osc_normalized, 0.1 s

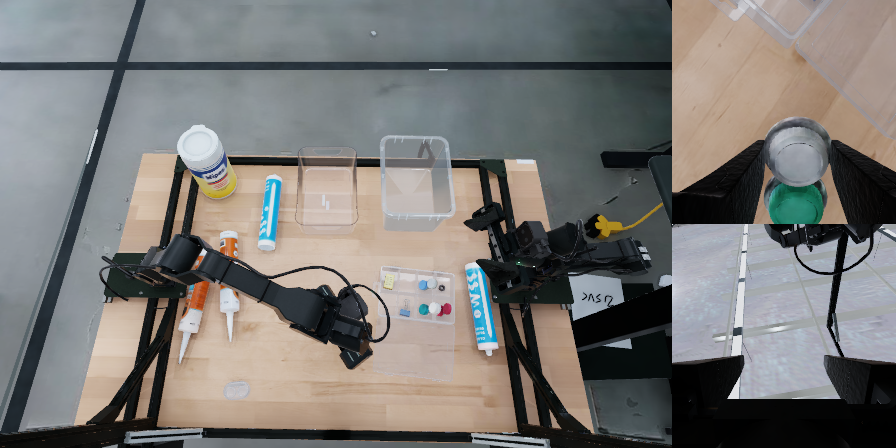R -13 -258 326, -5 85 53, -99 -13 10, 80. L -141 -20 96, 11 -38 -92, -83 -54 13, 34. Camera -289 9 1040, 40 0 -92, 1 -100 0

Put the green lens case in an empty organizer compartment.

[0.000, 0.000, 0.000, 0.000, 0.000, 0.000, -1.00, 0.028, -0.031, 0.015, -0.039, -0.018, -0.044, 1.00]
